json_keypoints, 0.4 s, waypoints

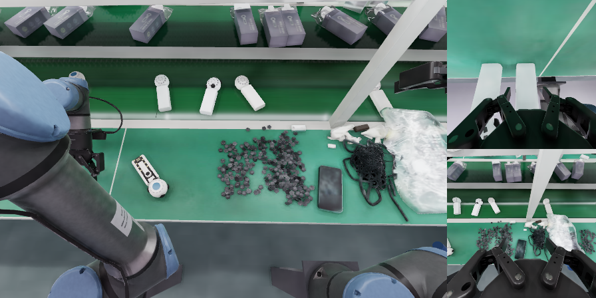R 377 -363 416, 47 -1 -88, 0 -100 1, 88. L 285 463 69, -82 0 -57, 0 -100 0, 74. Camera 77 0 752, 44 2 -90, 2 -100 -1
{"right": {"points": [320.8, -362.1, 522.5, 376.9, -309.5, 415.8, 376.4, -417.1, 416.8]}, "left": {"points": [383.1, 463.4, 138.4, 284.9, 416.2, 69.5, 284.9, 510.4, 69.3]}}

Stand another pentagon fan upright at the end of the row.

{"left": {"points": [427.4, 462.5, 169.5, 329.1, 415.8, 100.7, 329.3, 509.5, 100.5]}}
